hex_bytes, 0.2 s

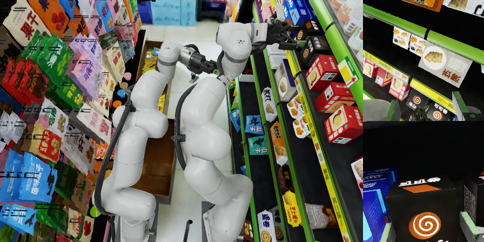R 494 565 754, 100 0 -2, -2 0 -100, 88. L 208 779 761, 85 1 -53, 46 46 76, 72. Camera 615, 0 85 52, 100 -1 0

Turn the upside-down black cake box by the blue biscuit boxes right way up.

8017FB84B8008008000148008008008008008002E4
